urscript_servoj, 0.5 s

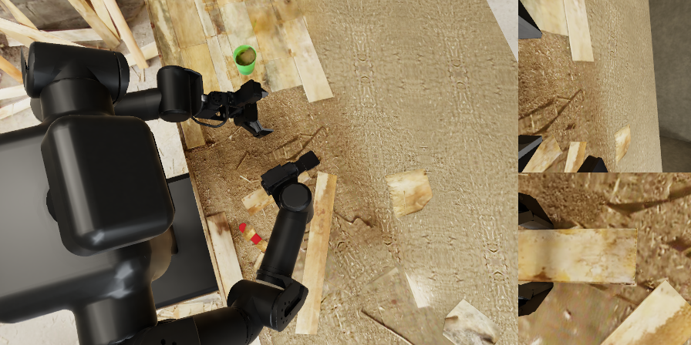R joints -37 -9 66 -69 -108 50 -70, 318 27 6, 0 0 -100, 28 -96 0, 65. L joints 32 15 1 -137 11 44 1, 356 224 152, 80 -12 -58, -16 -99 -2, 107. Camera 218 -114 1064, 6 19 -98, 96 -28 0
servoj([-0.6451, -0.1567, 1.1583, -1.2076, -1.8907, 0.8757, -1.2261]) # right
rq_move(100) # right
servoj([0.5638, 0.2646, 0.0091, -2.3836, 0.2003, 0.7711, 0.0251]) # left
rq_move(0) # left

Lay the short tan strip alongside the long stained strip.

servoj([-0.6815, -0.2176, 1.1706, -1.3179, -2.0269, 0.8937, -1.3283]) # right
rq_move(136) # right
